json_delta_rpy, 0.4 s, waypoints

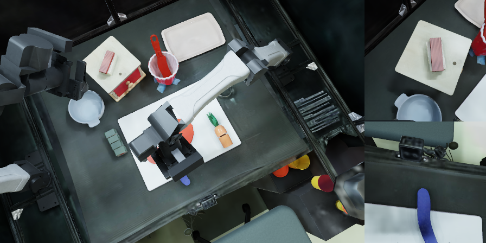R -151 31 79, -59 3 -81, -9 99 10, 63. L 157 185 211, 37 -41 -83, -75 -67 0, 74. Camera -194 26 852, 18 -10 -98, -47 -88 0

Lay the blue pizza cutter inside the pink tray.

{"right": {"position": {"x": -12.5, "y": 8.8, "z": -16.4}, "rotation": {"roll": 0.2, "pitch": 0.1, "yaw": -0.1}, "grip": 0.57}, "left": {"position": {"x": 0.2, "y": -0.5, "z": 0.4}, "rotation": {"roll": 0.3, "pitch": 0.6, "yaw": 0.3}}}
